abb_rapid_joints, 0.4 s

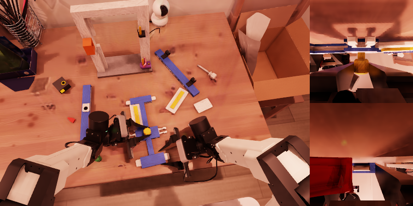R joints 21 110 40 7 -54 -58, 257 -55 9, -4 86 -52, -100 -5 0, 45. L joints -24 121 56 28 55 35, 351 -9 43, 7 -93 -35, 100 7 3, 26. Camera 152 -4 752, 40 -7 -91, -16 -99 0
T_ROB_R: MoveAbsJ [21.2,109.5,40.1,6.6,-53.7,-58.2], vmax, fine, tool0;
T_ROB_R: g_MoveTo 45.4;
T_ROB_L: MoveAbsJ [-23.9,120.6,56.0,27.9,55.5,34.6], vmax, fine, tool0;
T_ROB_L: g_MoveTo 25.8;

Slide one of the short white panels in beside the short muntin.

T_ROB_R: MoveAbsJ [19.7,104.0,41.2,-2.2,-54.8,-60.1], vmax, fine, tool0;
T_ROB_R: g_MoveTo 44.9;
T_ROB_L: MoveAbsJ [-24.2,121.2,55.2,26.2,54.5,34.7], vmax, fine, tool0;
T_ROB_L: g_MoveTo 0.0;
